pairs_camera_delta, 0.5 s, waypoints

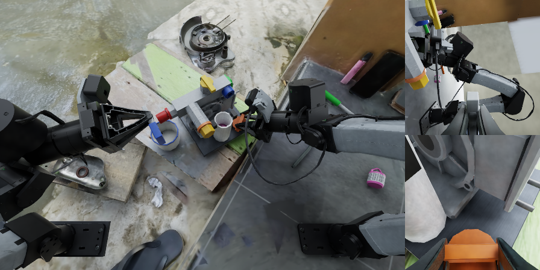R 119 -43 566, -74 -8 66, 42 -83 37, 40. L -106 -32 349, 95 -29 14, 5 -30 -95, 10. Camera 692, 0 -39 -92

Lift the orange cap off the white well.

R: position x=+4 y=+3 z=-3 rotation rx=-0.7 ry=-0.2 rz=-0.3 grip=+20 | L: position x=+2 y=-2 z=-1 rotation rx=+0.1 ry=+0.0 rz=-0.4 grip=-10
